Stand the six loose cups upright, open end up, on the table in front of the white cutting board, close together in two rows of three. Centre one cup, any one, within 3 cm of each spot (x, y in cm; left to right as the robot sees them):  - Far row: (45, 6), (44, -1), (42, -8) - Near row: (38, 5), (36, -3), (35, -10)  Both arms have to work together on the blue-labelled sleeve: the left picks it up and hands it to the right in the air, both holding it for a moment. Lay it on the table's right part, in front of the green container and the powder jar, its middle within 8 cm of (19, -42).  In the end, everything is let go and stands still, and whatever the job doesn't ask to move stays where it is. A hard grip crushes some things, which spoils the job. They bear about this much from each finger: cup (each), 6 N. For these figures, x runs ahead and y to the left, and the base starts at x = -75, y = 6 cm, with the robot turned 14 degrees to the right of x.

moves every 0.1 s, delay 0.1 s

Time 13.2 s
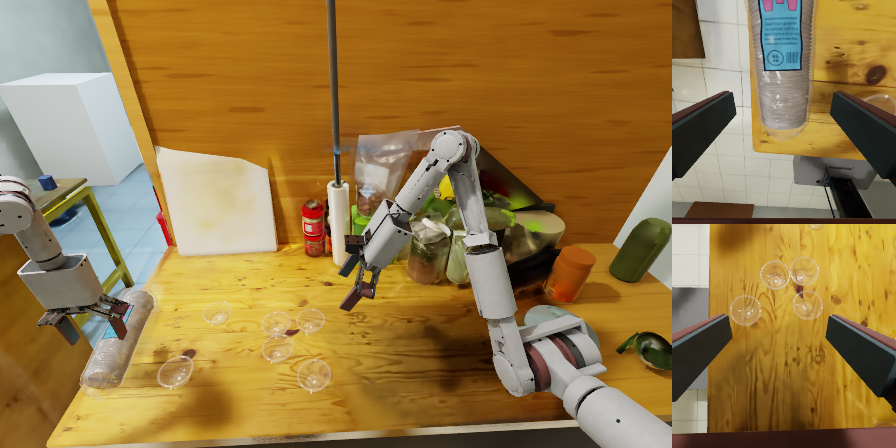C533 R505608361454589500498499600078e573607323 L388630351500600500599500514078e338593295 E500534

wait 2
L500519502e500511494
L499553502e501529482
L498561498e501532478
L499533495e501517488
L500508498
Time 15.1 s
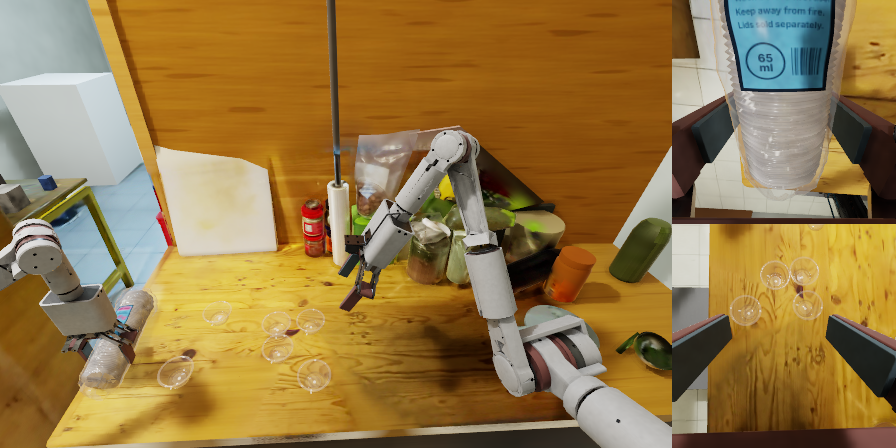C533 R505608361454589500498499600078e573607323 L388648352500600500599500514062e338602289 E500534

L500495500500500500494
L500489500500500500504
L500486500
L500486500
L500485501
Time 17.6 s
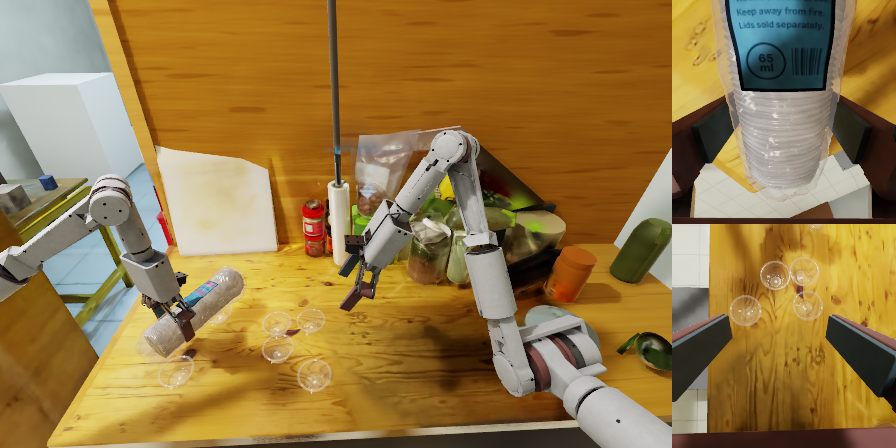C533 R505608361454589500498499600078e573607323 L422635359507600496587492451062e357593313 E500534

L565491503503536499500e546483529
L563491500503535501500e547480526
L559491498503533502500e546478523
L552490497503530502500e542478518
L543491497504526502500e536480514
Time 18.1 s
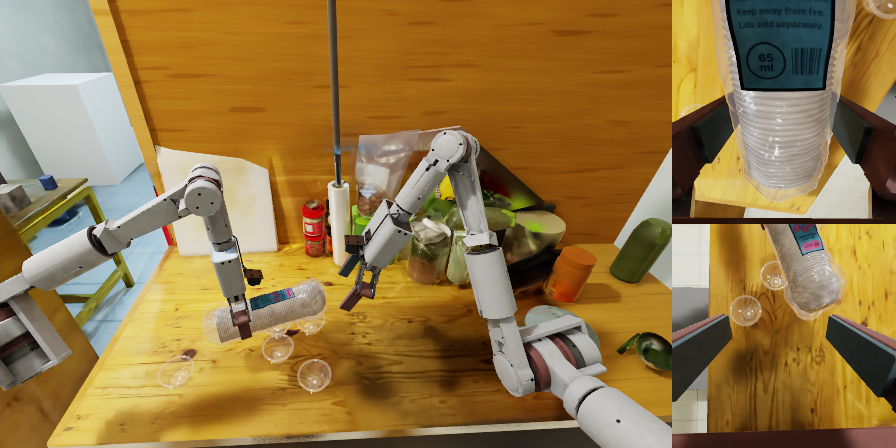C533 R505608361454589500498499600078e573607323 L458630361503600496531495405062e383583329 E500534

L535493497503521502500e530483510
L525495497502515502500e523487507
L514497498501508501500e513492504
L505499499501503501500e505497501
hold
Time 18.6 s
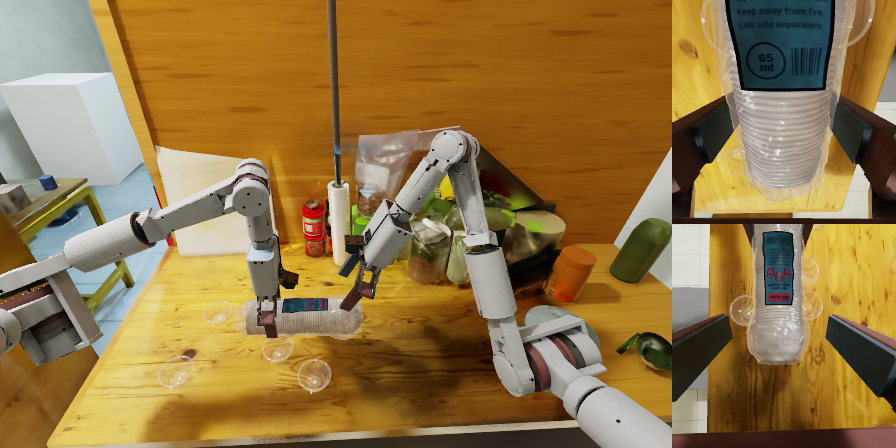C533 R505608361454589500498499600078e573607322 L472627360500600499503499400062e395577333 E500534

hold
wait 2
R490521501e493514489
R472558499e478537467
R469565493499501500500e475540461
R484534492e487521478
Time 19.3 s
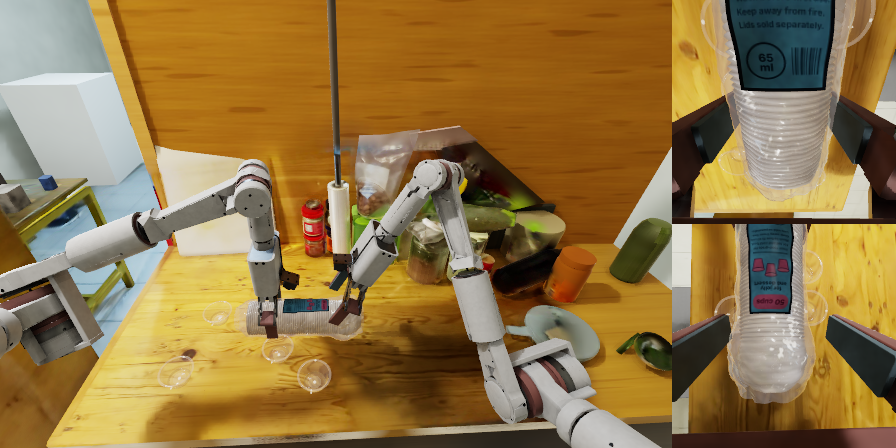C533 R500619362454589501498498600078e569614317 L472627360500600500503500400062e395576333 E500534

R496508497
hold
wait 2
R500500500500500500494
R500500500500500500494
R500500500500500500487
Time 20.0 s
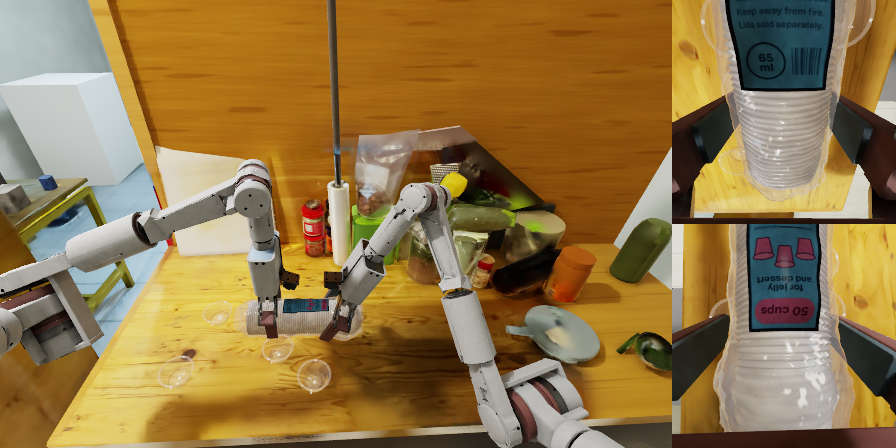C533 R495628360454589500499500600076e566619311 L472627360500600500503500400063e395576333 E500534

R500500500500500500487
R500500500500500500487
R500500500500500500487
R500500500500500500487
R500500500500500500494
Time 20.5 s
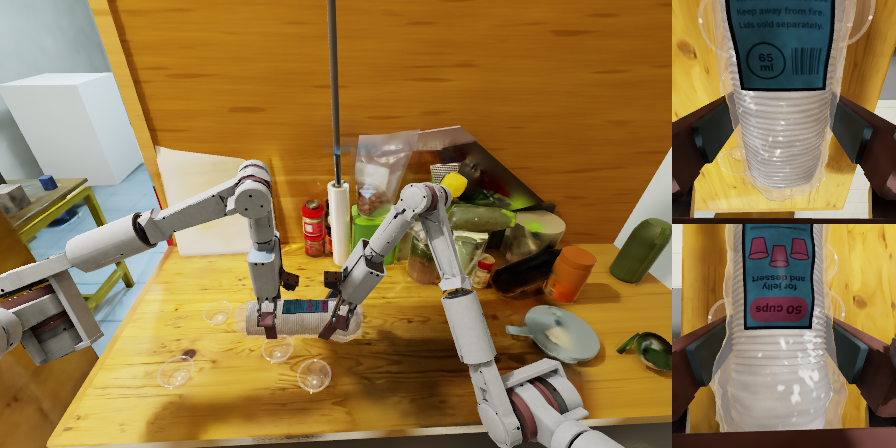C533 R496628360454589500499500600063e566619311 L472628359499600500502500400063e395576333 E500534

R500500500500500500494
R500500500500500500494
R500500500500500500504
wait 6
L500500500500500500516
L500500500500500500516
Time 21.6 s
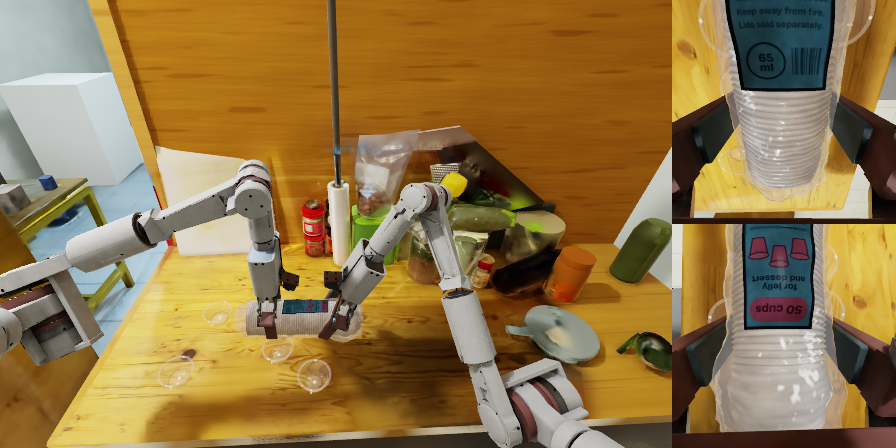C533 R496628360454589500499500600063e566619311 L472628359499600500503500400064e395576333 E500534

L500500500500501500512
hold
hold
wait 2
L500494500
L500488500
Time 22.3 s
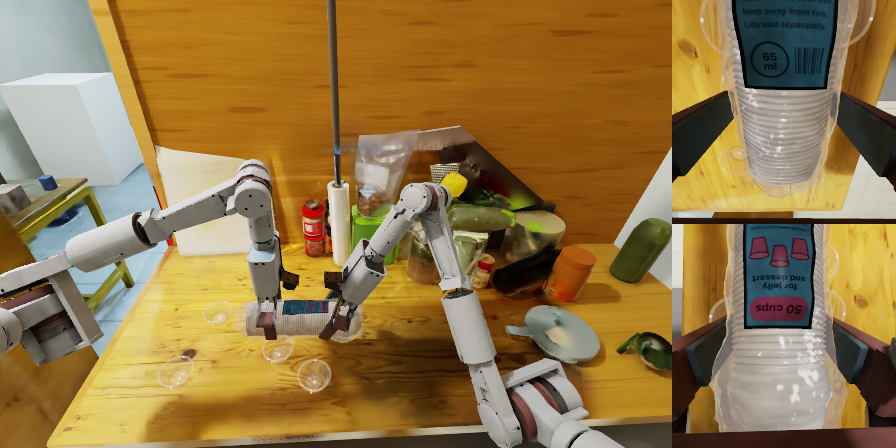C533 R496628360454589500499500600063e566619311 L472627360499600500503500400077e396577333 E500534

L501486500e512512498
L501486500e516518497
L503488499
L501487499
L501486500e515510498
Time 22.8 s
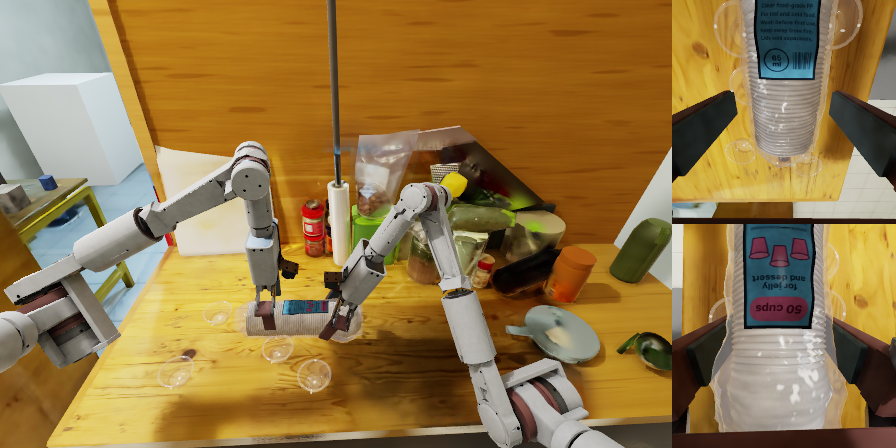C533 R496628360454589500499500600063e566619311 L472620360499600500503500400077e400579333 E500534

L501486501e520515497
L502487499
L502486499
L501492500e509504499
L500498501e508508498
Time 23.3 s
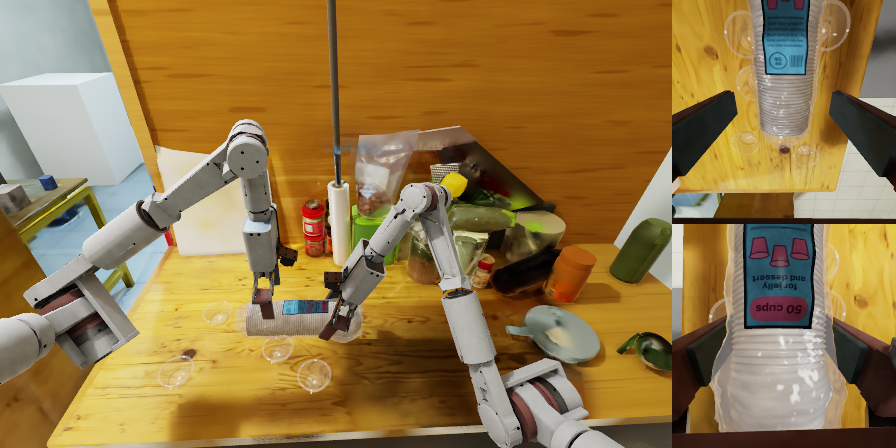C533 R496628360454589500499500600063e566619311 L472612360500600501503501400077e405580333 E500534

hold
hold
hold
R511503507e506500502
R540508524500499499500e523499508
R574512540e542497515
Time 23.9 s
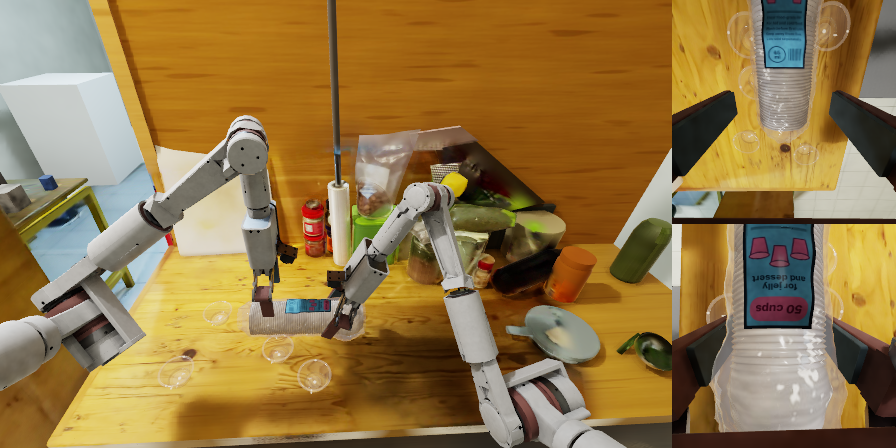C533 R500628362454589499498499600063e569619312 L472612360500600501503501400077e407582333 E500534

R596510547499500499500e554495517
R600507542500500500500e555492515
R586502531501500501500e548493510
R558500518e532494506
R523499507e513497502
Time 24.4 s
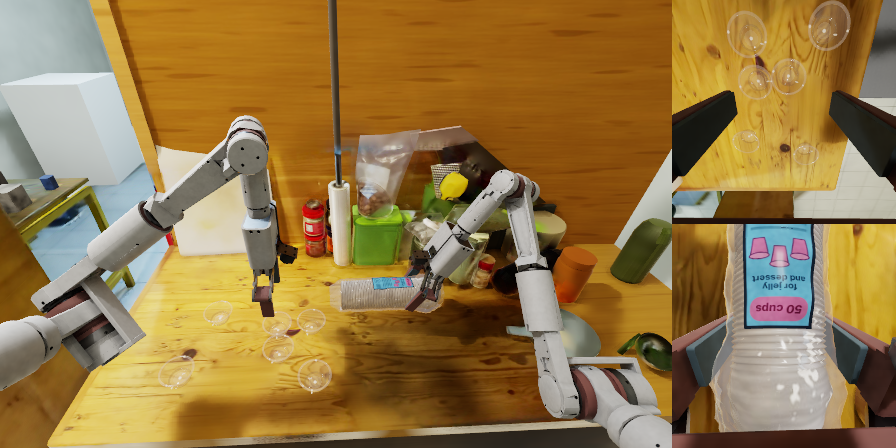C533 R542633382455589499496499600063e592617318 L472612360500600501503501400077e407582333 E500534

R504500502
hold
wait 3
R500515500e501507494
R500543500e501521483
R501550498e500523480
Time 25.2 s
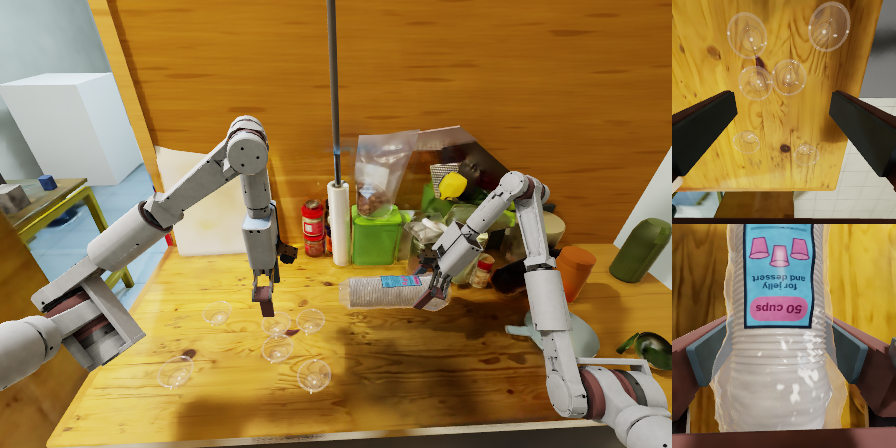C533 R547637385455589500496498600063e595617318 L472612360500600501503501400077e407582333 E500534

R501526497e500512490
R500506499
hold
hold
hold
R500500500500500501516
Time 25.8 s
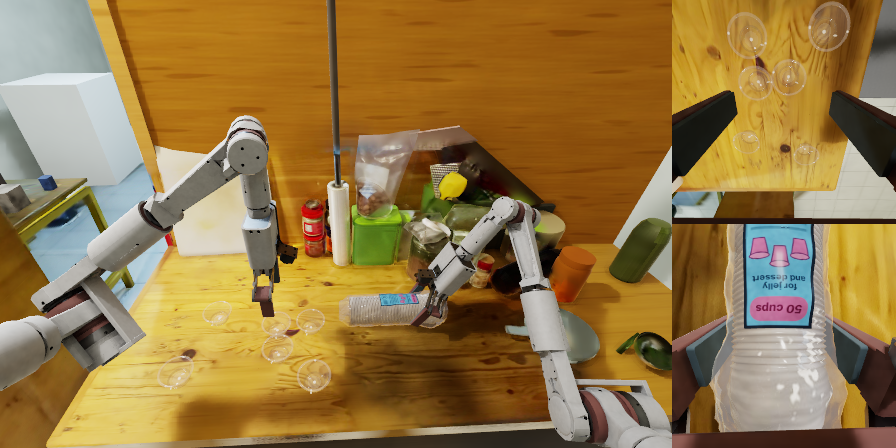C533 R547647383455589499496500600063e595623313 L472612360500600501503501400077e407582333 E500534

R500501500500500500516
R500501500500500500513
hold
hold
hold
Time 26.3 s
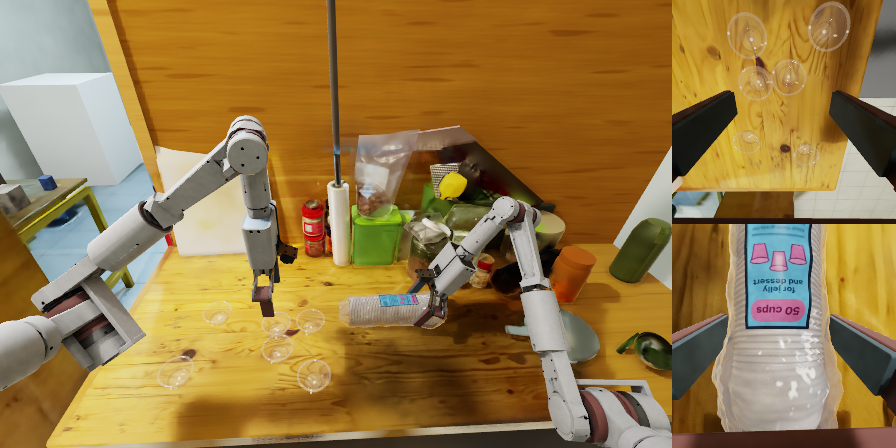C533 R547647384454589499496499600077e595623313 L472612360500600501503501400077e407582333 E500534

hold
R503494500
R505489500
R506488501
R506488501
R507487501
R507487501
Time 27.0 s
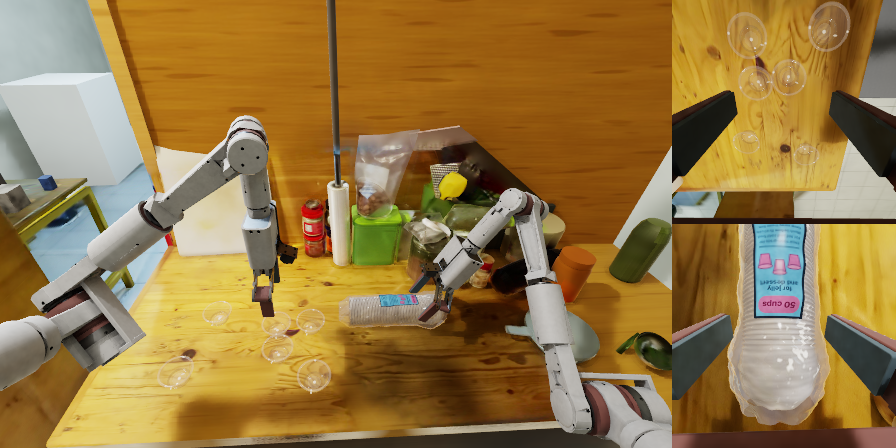C533 R550642384454589499496499600077e596621315 L472612360500600501503501400077e407582333 E500534

R507488501
R506488501
R506488501
R507487501
R507487500
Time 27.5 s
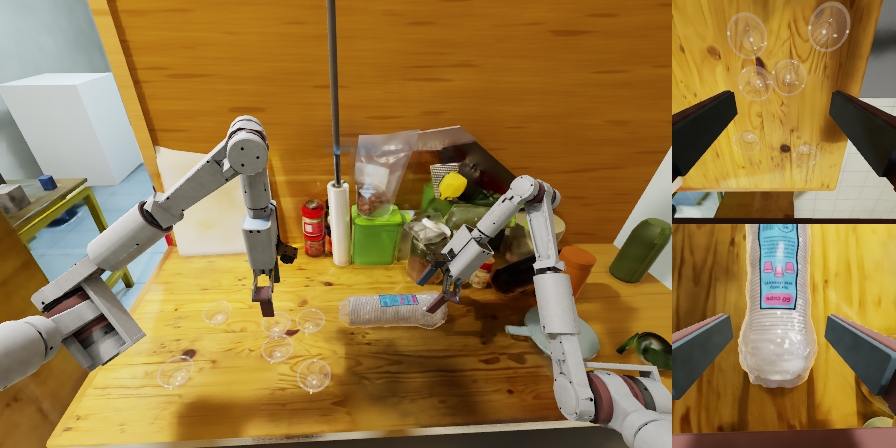C533 R553635384454589499496499600077e598618318 L472612360500600501503501400077e407582333 E500534

R506487500
R504493501
R501498501
hold
hold
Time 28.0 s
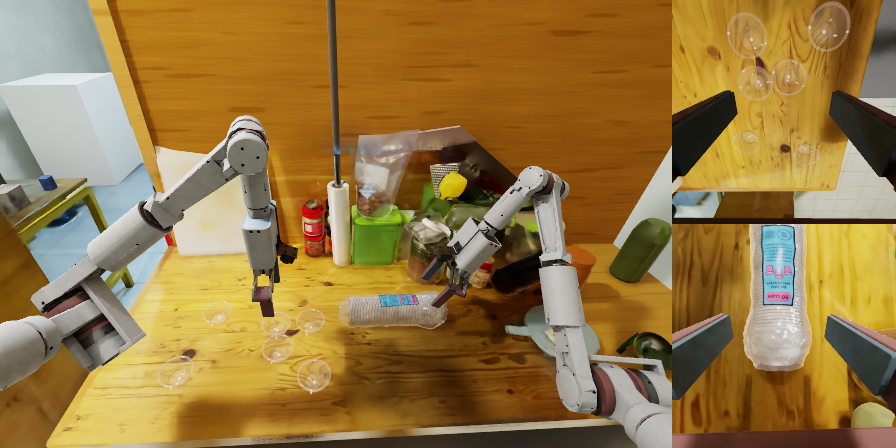C533 R555631384454589499496499600077e599615319 L472612360500600501503501400077e408583332 E500534

L512520491500504500500e505512497
L537561469500513501500e516537488
L553587446499521501500e524554479
L545571446498518500500e521546480
L518530474499507500500e508520490
L504506494
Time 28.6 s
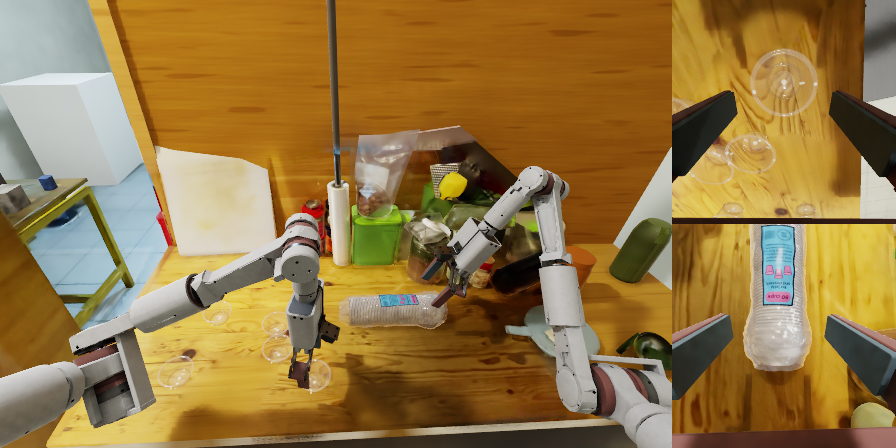C533 R555631384454589499496499600077e599615319 L491641342500600499479499402077e415600326 E500534

hold
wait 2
L500509501e499507496
L501525503e499519490
L501528501e500522488
L500515499e499512493
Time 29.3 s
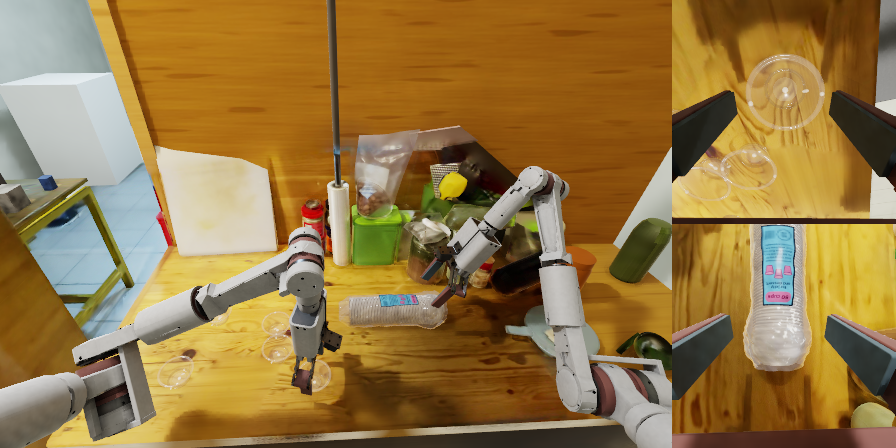C533 R555631384454589499496499600077e599615319 L491647343500600500479500402077e416604324 E500534

L500504499
hold
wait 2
L500500500500500500495
L500500500500500500495
L500500500500500500495
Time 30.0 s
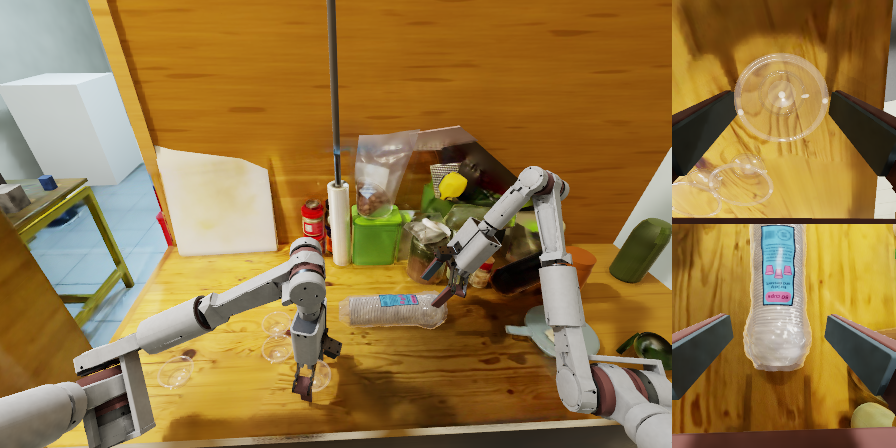C533 R555631384454589499496499600077e599615319 L491650342499600500479499402075e416607322 E500534

L500500500500500500495
L500500500500500500495
L500500500500500500495
L500500500500500500495
L500500500500500500495
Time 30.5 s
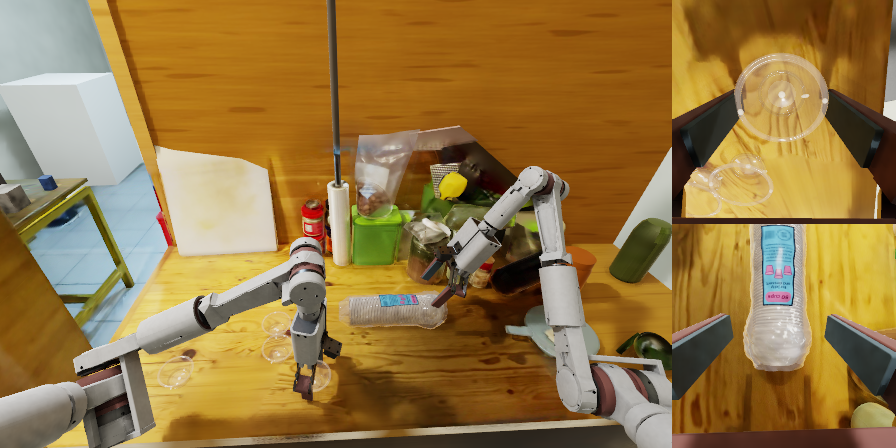C533 R555631384454589499496499600077e599615319 L491650342499600500479499402067e416607322 E500534

L500500500500500500495
L500500500500500500495
L500500500500500500495
L500500500500500500495
L500500500500500500495
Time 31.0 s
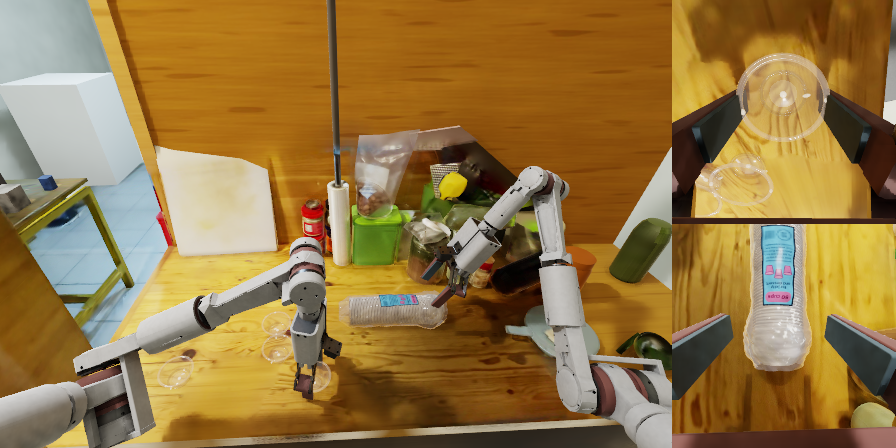C533 R555631384454589499496499600077e599615319 L491650342499600500479499402062e416607322 E500534

L500494500500500500509
L500489500
L500487501e512507494
L500486501e514510492
L503486498
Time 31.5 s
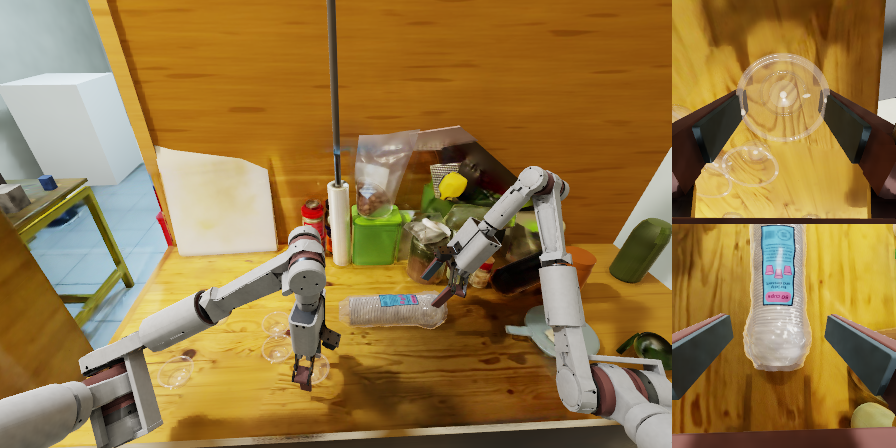C533 R555631384454589499496499600077e599615319 L491645343499600500479500402062e419606322 E500534

L502486499
L500487500
L500486500e508499499
L501491500e507502498
L502498499
